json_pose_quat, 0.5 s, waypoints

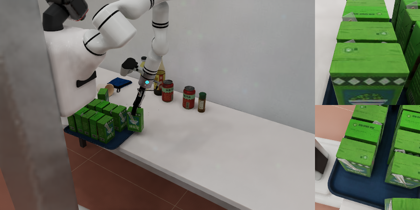R 246 -133 125, -5 32 -94, 97 22 3, 34. L 195 148 14, 0 -72 -69, -100 1 0, 0. Camera -659 -744 788, 75 42 -51, 49 -87 0
{"right": {"position": [0.246, -0.133, 0.125], "rotation": [0.122, -0.613, -0.772, -0.114], "gripper": 0.034}, "left": {"position": [0.195, 0.148, 0.014], "rotation": [0.277, 0.648, -0.654, 0.276], "gripper": 0.000}}

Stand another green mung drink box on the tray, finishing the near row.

{"right": {"position": [0.214, -0.128, 0.125], "rotation": [0.138, -0.449, -0.878, -0.094], "gripper": 0.000}, "left": {"position": [0.195, 0.148, 0.015], "rotation": [0.277, 0.649, -0.653, 0.276]}}
